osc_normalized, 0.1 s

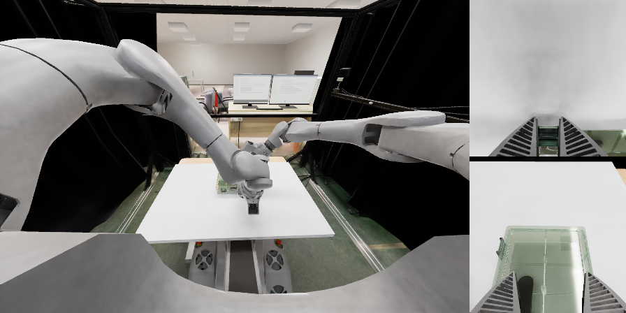R 306 25 65, -2 65 -76, 100 3 1, 81. L 204 -33 24, 50 1 -86, -2 100 0, 25. Base. Camera -239 27 548, 84 0 -55, 0 -100 0

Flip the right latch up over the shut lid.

[-0.002, 0.002, 0.000, 0.000, 0.000, 0.000, -0.34, -0.003, 0.000, 0.024, 0.000, 0.000, 0.000, 0.61, 0.000, 0.000, 0.000]
